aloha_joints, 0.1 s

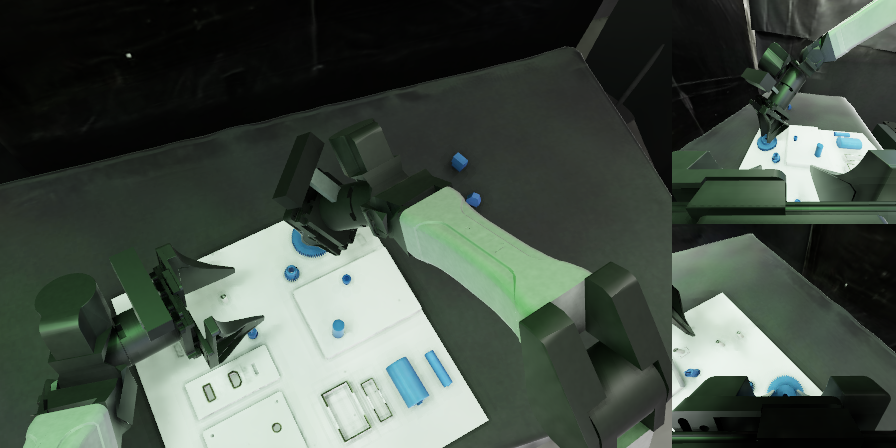R joints 13 123 91 -20 -28 -32, 490 -75 35, 41 58 -70, 81 -58 0, 30. L joints -7 108 57 25 66 21, 404 47 99, 25 -95 -17, -97 -25 3, 73. Camera 166 9 772, 40 -15 -90, -32 -95 1
[-0.128, 1.887, 0.997, 0.444, 1.153, 0.375, 0.99, 0.228, 2.148, 1.585, -0.354, -0.488, -0.558, 0.41]

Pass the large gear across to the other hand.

[-0.128, 1.887, 0.997, 0.444, 1.153, 0.375, 1.00, 0.229, 2.092, 1.569, -0.358, -0.486, -0.559, 0.36]
